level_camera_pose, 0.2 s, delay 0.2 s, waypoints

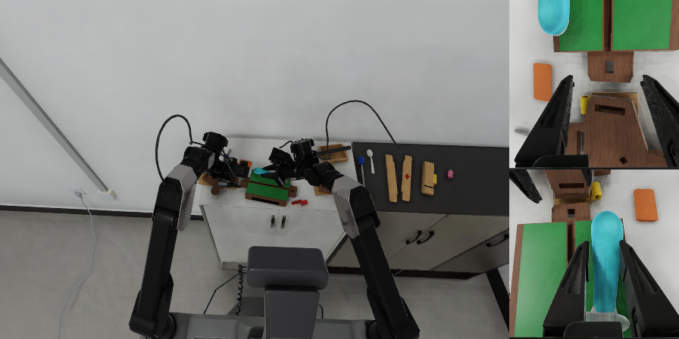R 36 858 570, -83 49 25, 29 0 96, 26. L -52 868 552, 55 81 20, -20 37 -91, 56. Camera 927, 0 83 56, 100 0 0
R509714393417549525529500596026 L487717388555581520480537409056

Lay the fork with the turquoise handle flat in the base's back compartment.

R509717392417550526530501595001 L487717388555581520479537410056
